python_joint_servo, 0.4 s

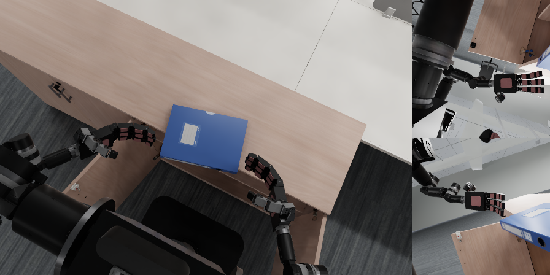R joints 94 -68 -112 -98 42 22 74, 353 -128 1069, 50 65 58, 20 57 -80, 117, tips -37 84 168, 68 210 227, 65 238 202, 64 257 169. L joints 98 29 116 110 -9 0 45, 258 325 1064, 47 -63 62, -25 57 78, 122, tips -34 -91 165, 69 -223 214, 65 -250 189, 61 -267 155. Camera 122 -82 2343, 25 13 -96, 46 -89 0
right.servo_j([1.637, -1.185, -1.957, -1.710, 0.739, 0.375, 1.285])
right.gripper.move(0.117)
right.move_thumb(-0.037, 0.084, 0.168)
right.move_index(0.068, 0.210, 0.227)
right.move_middle(0.065, 0.238, 0.202)
right.move_ring(0.064, 0.257, 0.169)
left.servo_j([1.707, 0.505, 2.016, 1.915, -0.162, 0.004, 0.789])
left.gripper.move(0.122)
left.move_thumb(-0.034, -0.091, 0.165)
left.move_index(0.069, -0.223, 0.214)
left.move_middle(0.065, -0.250, 0.189)
left.move_ring(0.061, -0.267, 0.155)

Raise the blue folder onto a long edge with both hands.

right.servo_j([1.657, -1.182, -2.022, -1.637, 0.752, 0.305, 1.284])
right.move_ring(0.063, 0.257, 0.169)
left.servo_j([1.682, 0.563, 2.060, 1.843, -0.131, 0.044, 0.797])
